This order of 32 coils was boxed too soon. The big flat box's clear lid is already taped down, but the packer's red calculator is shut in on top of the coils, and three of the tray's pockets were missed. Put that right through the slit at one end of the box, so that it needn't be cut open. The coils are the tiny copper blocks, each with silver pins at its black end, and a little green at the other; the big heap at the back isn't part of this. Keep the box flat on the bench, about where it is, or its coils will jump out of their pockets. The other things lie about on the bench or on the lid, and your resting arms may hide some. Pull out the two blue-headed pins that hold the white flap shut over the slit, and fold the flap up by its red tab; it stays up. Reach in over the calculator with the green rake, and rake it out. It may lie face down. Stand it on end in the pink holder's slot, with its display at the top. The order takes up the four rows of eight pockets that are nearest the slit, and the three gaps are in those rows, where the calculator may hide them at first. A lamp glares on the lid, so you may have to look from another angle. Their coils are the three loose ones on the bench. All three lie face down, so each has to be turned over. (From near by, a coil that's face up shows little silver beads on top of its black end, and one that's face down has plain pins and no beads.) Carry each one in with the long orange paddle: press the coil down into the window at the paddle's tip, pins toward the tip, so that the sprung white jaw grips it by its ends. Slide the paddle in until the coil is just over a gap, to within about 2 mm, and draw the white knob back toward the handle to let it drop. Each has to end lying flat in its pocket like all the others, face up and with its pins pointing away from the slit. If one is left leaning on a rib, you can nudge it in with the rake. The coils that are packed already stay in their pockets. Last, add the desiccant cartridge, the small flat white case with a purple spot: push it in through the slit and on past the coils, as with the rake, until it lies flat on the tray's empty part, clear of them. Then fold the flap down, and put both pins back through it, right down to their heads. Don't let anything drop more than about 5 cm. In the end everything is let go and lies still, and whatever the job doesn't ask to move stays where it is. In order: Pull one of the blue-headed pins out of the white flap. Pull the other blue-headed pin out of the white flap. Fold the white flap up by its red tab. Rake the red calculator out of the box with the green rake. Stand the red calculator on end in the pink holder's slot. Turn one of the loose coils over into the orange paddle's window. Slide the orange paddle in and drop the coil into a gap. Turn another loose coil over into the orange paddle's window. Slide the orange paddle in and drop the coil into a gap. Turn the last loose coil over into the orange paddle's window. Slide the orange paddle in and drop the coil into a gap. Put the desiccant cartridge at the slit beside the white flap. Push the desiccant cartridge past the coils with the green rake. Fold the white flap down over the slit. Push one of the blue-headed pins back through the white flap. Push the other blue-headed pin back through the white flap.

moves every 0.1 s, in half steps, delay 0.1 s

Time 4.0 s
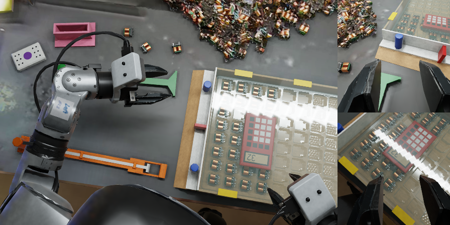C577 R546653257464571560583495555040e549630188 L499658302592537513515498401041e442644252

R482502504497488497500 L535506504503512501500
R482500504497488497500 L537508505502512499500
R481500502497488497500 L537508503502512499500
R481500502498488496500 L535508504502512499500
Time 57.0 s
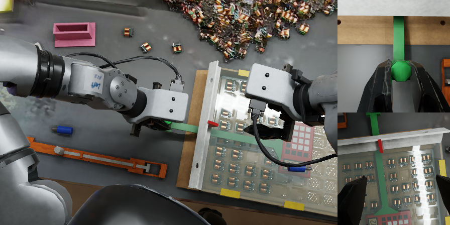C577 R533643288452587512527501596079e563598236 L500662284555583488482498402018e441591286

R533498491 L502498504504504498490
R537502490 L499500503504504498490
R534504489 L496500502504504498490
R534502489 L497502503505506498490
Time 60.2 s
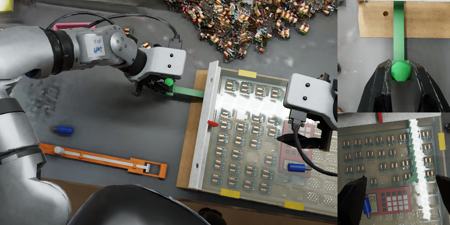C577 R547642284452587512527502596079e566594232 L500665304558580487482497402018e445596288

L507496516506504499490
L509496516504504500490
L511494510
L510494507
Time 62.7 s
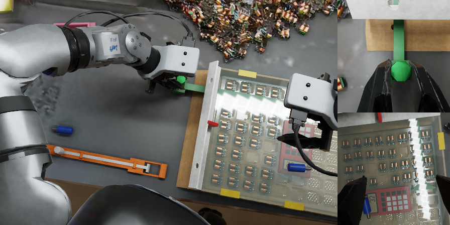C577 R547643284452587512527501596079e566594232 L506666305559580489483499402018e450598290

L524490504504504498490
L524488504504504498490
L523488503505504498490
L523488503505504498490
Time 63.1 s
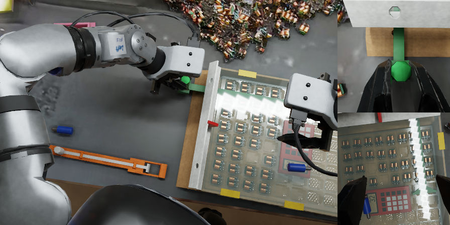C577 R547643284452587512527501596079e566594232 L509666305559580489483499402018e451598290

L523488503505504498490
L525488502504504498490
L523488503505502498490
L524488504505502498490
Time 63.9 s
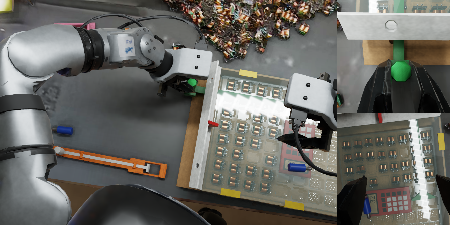C577 R547643284452587512527501596079e566594232 L512666304559580488482498402018e454599291

L519486507505504498490
L516486506505504498490
L514486507505504498490
L513486505505504498490
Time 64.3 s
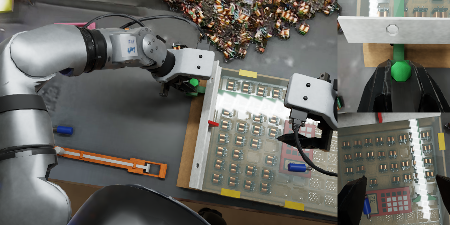C577 R547643284452587512527501596079e566594232 L513666304559580488482498402018e454599291

L513486505505504498490
L513486505505504498490
L513486505505504498490
L513486505505504498490
L511488504505502498490
L508492503
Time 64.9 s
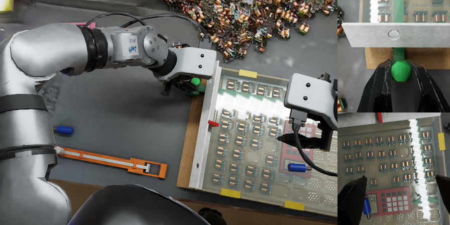C577 R547643284452587512527501596079e566594232 L514665304559580489482500402018e455598291

L504496500
L503498501
L504498500
L503498501
L503498501
L503496501
L503496501
L503498501
L503498501
L503498501
L503498501
L507498497
L512498492
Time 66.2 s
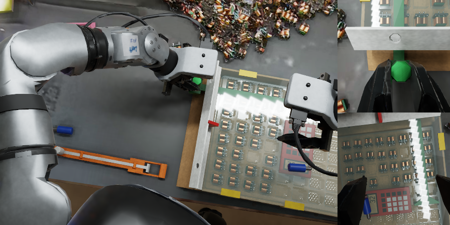C577 R547643284452587512527501596079e566594232 L514665304560580490482501402018e455598291

L509498485
L504498480
L501498478
L498498481
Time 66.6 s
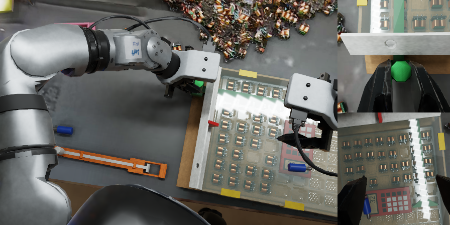C577 R547643284452587512527501596079e566594232 L515665303560580491482502402018e455598291

L498498481
L498500481
L498502481
L495502485
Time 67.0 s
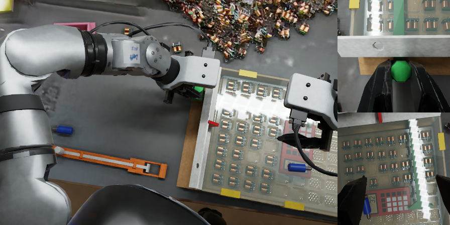C577 R547643284452587512527501596079e566594232 L515664300560579491482503402018e454597291

L496502486
L496502486
L496502486
L496502486
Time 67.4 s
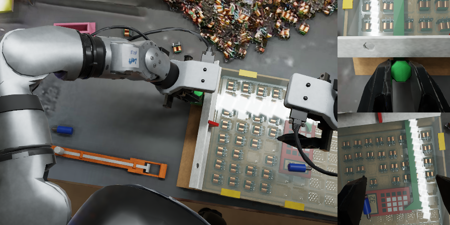C577 R547643284452587512527501596079e566594232 L515664298560579491482503402018e453597291

L496502486
L497502488
L495502489
L494502487
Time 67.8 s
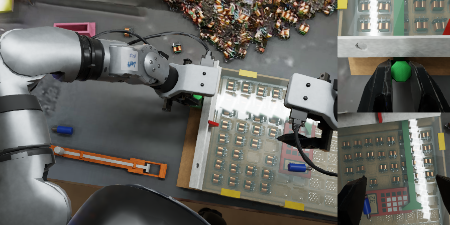C577 R547643284452587512527501596079e566594232 L514664297560579491482503402018e452597291

L496502486
L495502485
L497502488
L498502490
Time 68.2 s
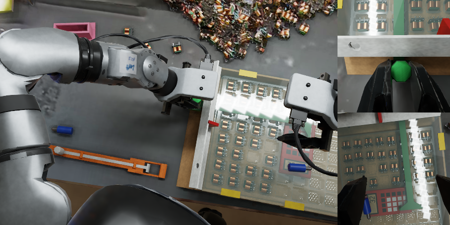C577 R547643284452587512527501596079e566594232 L514664295560579491482503402018e452596290

L498502495
L498502495
L498502496
L498502496
hold
L498502496
hold
L498502496
L498500496
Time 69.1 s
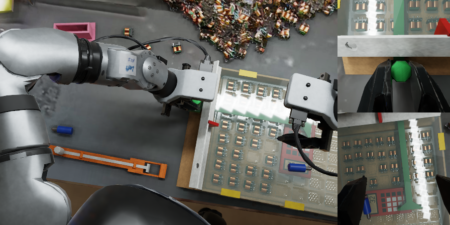C577 R547643284452587512527501596079e566594232 L514664295560579491482503402018e452596290

hold
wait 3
L501502511
L502502523
L503502531
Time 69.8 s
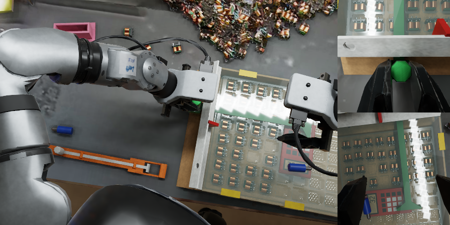C577 R547643284452587512527501596079e566594232 L514664294560580490481502402018e452596291

L503500536
L503500536
L505502535
L506506532502500504490
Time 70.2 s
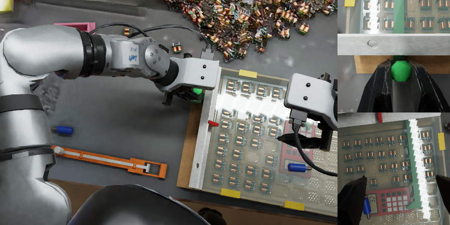C577 R547643284452587512527501596079e566594232 L514664300560580490482501402018e454597291

L507510530503500507490
L502510519503498507490
L493508514502498505490
L492504501
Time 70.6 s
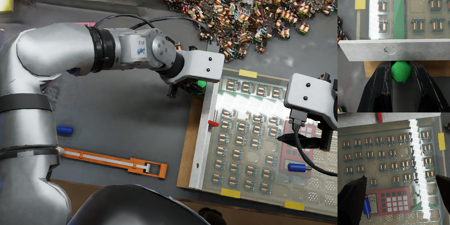C577 R547643284452587512527501596079e566594232 L516665303558581489481501402018e457598291

L499500492
L497500484
L498500481
L499500487
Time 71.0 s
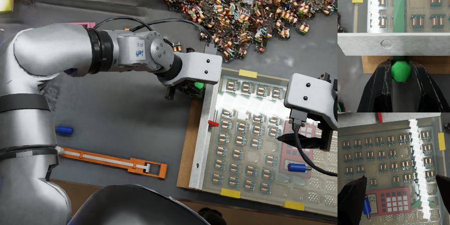C577 R547643284452587512527501596079e566594232 L515666302557582491482502402018e456598291

L498500486
L498500486
L497500484
L499500483
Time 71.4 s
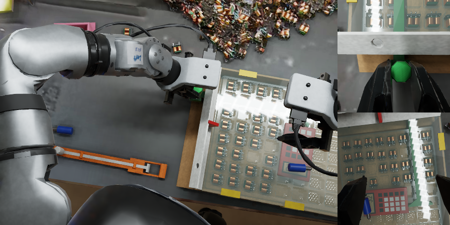C577 R547643284452587512527501596079e566594232 L514666300557582492482503402018e455597291

L500498485
L500500485
L499500487
L499500487
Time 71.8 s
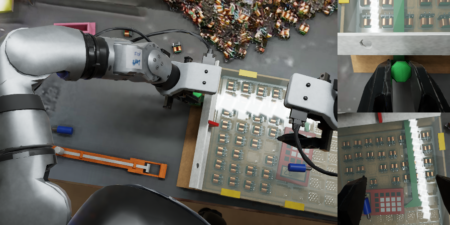C577 R547643284452587512527501596079e566594232 L514666298557582492482503402018e454597291

L499500487
L498500486
L498500486
L499500489
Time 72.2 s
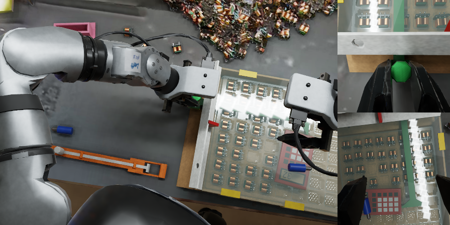C577 R547643284452587512527501596079e566594232 L514666296557582492482503402018e453596291

L499500489
L499500489
L500500485
L498500486e491508500
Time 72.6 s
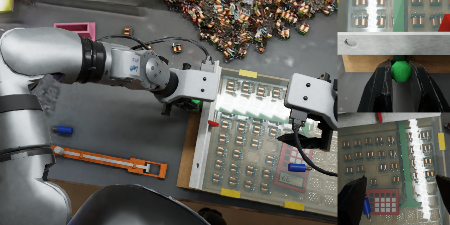C577 R547643284452587512527501596079e566594232 L513666295557582492482503402018e453596291

L499500489e493508499
L501500493
L503500497
L503500497
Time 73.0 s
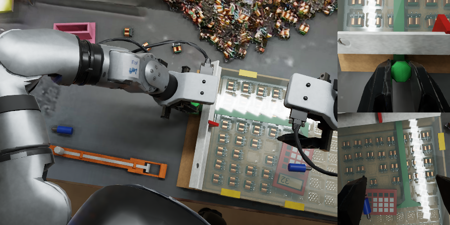C577 R547643284452587512527501596079e566594232 L513665294557582492483502401018e452597290

hold
hold
hold
hold
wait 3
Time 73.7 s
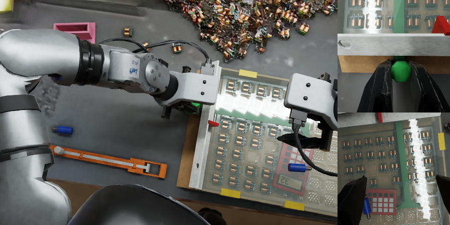C577 R547643284452587512527501596079e566594232 L513665294557582492482503402018e452597290

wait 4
L497500497
L491502495
L491500495
L490500498
L488502499
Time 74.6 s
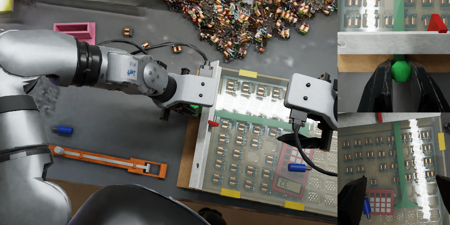C577 R547643284452587512527501596079e566594232 L513665293557581491482502402018e451597290

L490502498
L490502498
L488502497
L488502499
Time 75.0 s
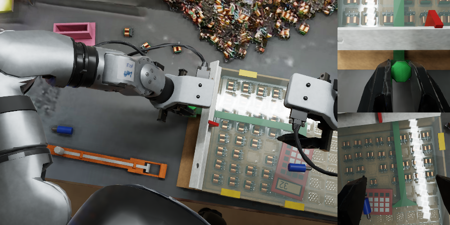C577 R547643284452587512527501596079e566594232 L511665292558581491482502402018e450597290

L493502499
L496502500
L496502500
L496502500
L496502500
L496502500
L496502500
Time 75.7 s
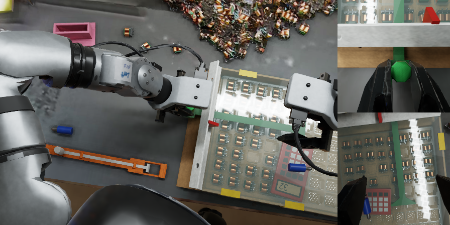C577 R547643284452587512527501596079e566594232 L511665292558581491482502402018e449597290

L496502502
L496502502
L496502502
L496502502
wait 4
L505500502
L512500501
L510500498
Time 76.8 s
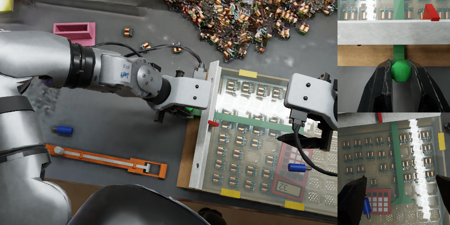C577 R547643284452587512527501596079e566594232 L510665292557582491482502402018e449597290

L507498492
L503498488
L501498484
L501496484
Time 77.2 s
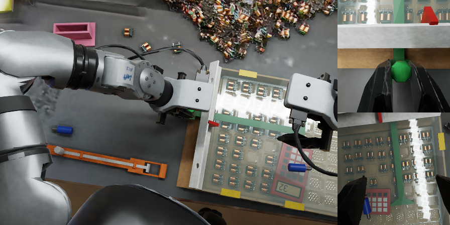C577 R547643284452587512527501596079e566594232 L511666291557582492482504402018e450597290

L500498485
L498498486
L498498486
L492500488
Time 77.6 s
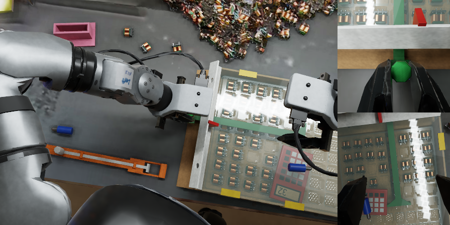C577 R547643284452587512527501596079e566594232 L511665289557582493482504402018e449597290

L489500490
L486500493
L486500493
L487502495
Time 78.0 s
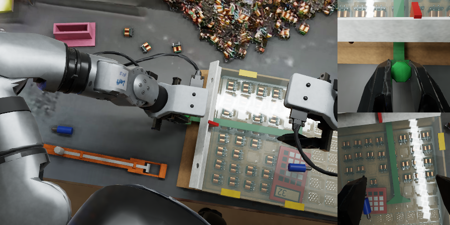C577 R547643284452587512527501596079e566594232 L509665289557582493483503401018e447596289

L487502495
L490502493
L490500493
L491502495
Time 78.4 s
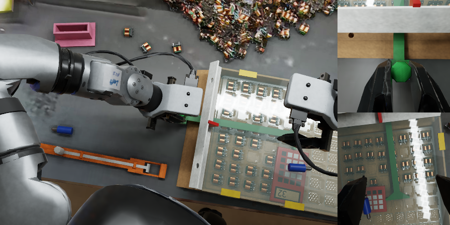C577 R547643284452587512527501596079e566594232 L507665289557582493483503402018e445596289

L489502496
L489502496
L489502496
L491500495
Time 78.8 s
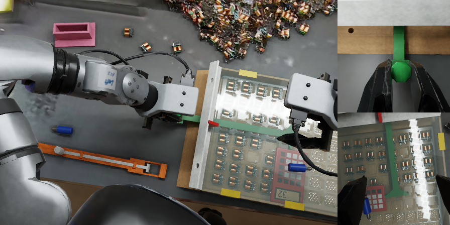C577 R547643284452587512527501596079e566594232 L505665289557582493483503402018e444596288

L491500495
L489502494
L489502496
L489502494
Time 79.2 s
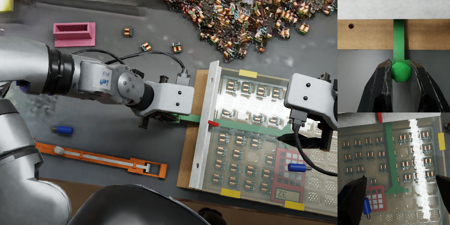C577 R547643284452587512527501596079e566594232 L503665289557582493483503402018e442595287

L489502494
L489502494
L493502494
L497502493
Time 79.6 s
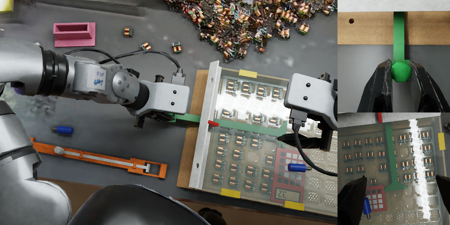C577 R547643284452587512527501596079e566594232 L501665290557582493483503402018e441595287

L499502494
L499502494
L499502494
L499502494
L499502494
L499502494
L499502494
L499502494
L500500496
L500500496
L500500496
L500500496
L500500496
L500500496
L500500496
L500500496
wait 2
L499500494
L497500493
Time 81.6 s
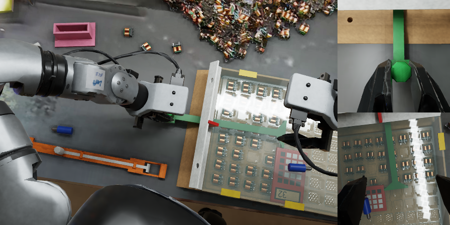C577 R547643284452587512527501596079e566594232 L501665289557582492483503402018e441595286

L496500491
L496500491
L494500492
L491500495
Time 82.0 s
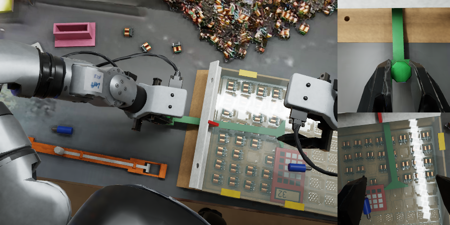C577 R547643284452587512527501596079e566594232 L500665288557582492483503402018e440595286

L490500498
L491500500
L491500500
L491500500
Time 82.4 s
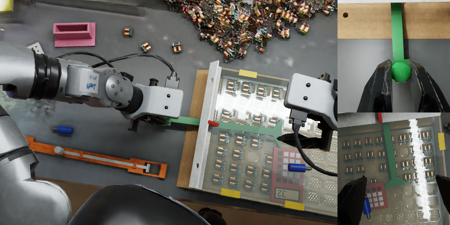C577 R547643284452587512527501596079e566594232 L498665288557582492483503402018e439595285

L491502500
L491502500
L489500501
L489500501
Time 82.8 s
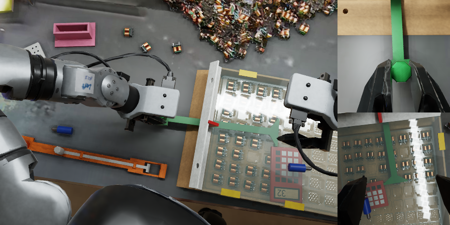C577 R547643284452587512527501596079e566594232 L497665288557582492482503402018e437594285

L493500499
hold
hold
hold
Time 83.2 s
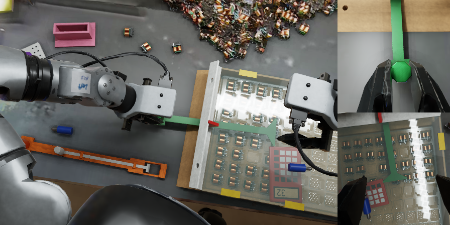C577 R547643284452587512527501596079e566594232 L496665288557582492482503402018e437594284

hold
L502500510
L506500519
L508500527
L509500533
L516498530
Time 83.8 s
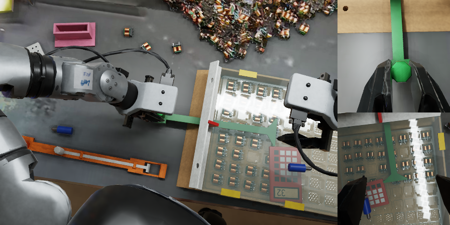C577 R547643284452587512527501596079e566594232 L496666289557582490480501402018e438595285

L522496529504494498490
L516494526504492498490
L517494523505492498490
L519492522505492498490
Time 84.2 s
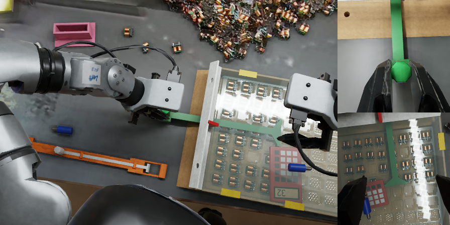C577 R547643284452587512527501596079e566594232 L499666290556582487479500402018e440595286

L523492522505492498490
L522492523505492498490
L520490524506492495490
L520490524506492495490
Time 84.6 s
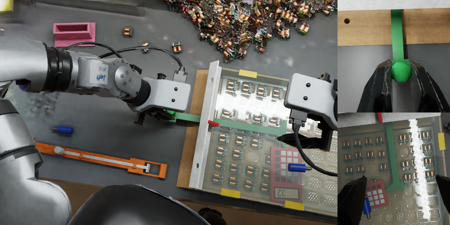C577 R547643284452587512527501596079e566594232 L502666290557581487479499402018e442596287

L520490524506492495490
L519490522505492498490
L517490523505492498490
L515492524507492497490
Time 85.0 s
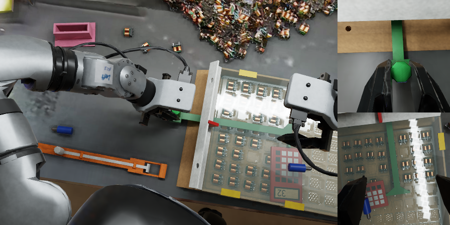C577 R547643284452587512527501596079e566594232 L504666289557581487479499402018e444596288

L513490525507492497490
L513490525507492497490
L514492522505492498490
L517490523507492497490
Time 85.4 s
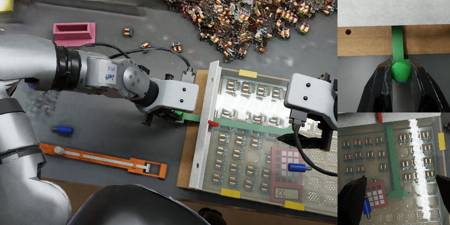C577 R547643284452587512527501596079e566594232 L505666289558581487479499402018e445596288

L518490525507492497490
L518490525507492497490
L518490525507492497490
L516488526507492497490
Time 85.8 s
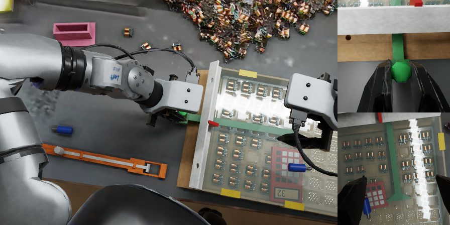C577 R547643284452587512527501596079e566594232 L507666289558580487479499402018e446597289

L513490525507492497490
L509490524507492497490
L509488524507492497490
L507488525505492498490
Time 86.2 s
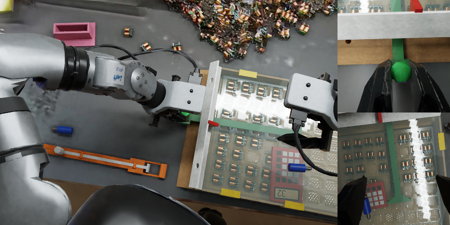C577 R547643284452587512527501596079e566594232 L508666289558580487479499402018e447597289

L505490526505492498490
L508490527507494497490
L507488525507494497490
L509488524507494497490
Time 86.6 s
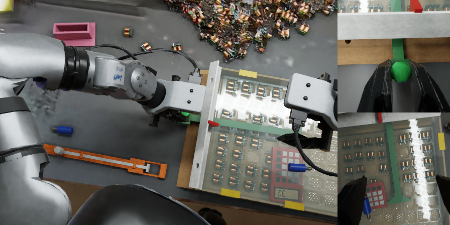C577 R547643284452587512527501596079e566594232 L508666289558580486479499402018e447597289

L507490525507494497490
L507490525507492497490
L508490523507494497490
L507490525507494497490
L507490525507492497490
L506490524507494497490
L506490524507494497490
L507490525507492497490
L507490525507492497490
L507490525507492497490
L507490525507492497490
L507490525507492497490
L507490525507494497490
L505490526507494497490
L507490525507492497490
L506490524507492497490
L505490526508492499490
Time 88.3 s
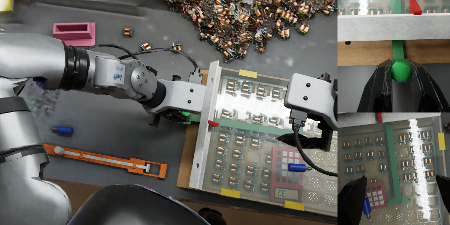C577 R547643284452587512527501596079e566594232 L509666289558580486479498402018e447597289

L505492526508492499490
L505492526508492499490
L505490526507492497490
L505490526507492497490
L507490525507492497490
L507490525507494497490
L507490525507494497490
L507490525507492497490
L507490525507492497490
L507490525507492497490
L506492524507494497490
L504492524507494497490
L504492524507492497490
